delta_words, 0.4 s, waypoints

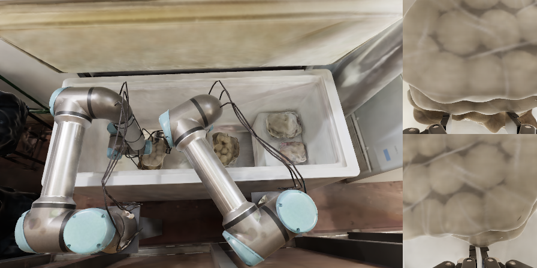R -217 1387 436, -16 97 -19, 9 21 97, 7. L -388 1400 441, 23 97 -10, -9 -9 -99, 68. Camera 1529, -1 93 36, 100 1 0

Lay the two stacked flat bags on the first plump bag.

R left 34 down 12 away 2 tipleft 1 close 1 L left 21 down 15 away 1 tipaway 0
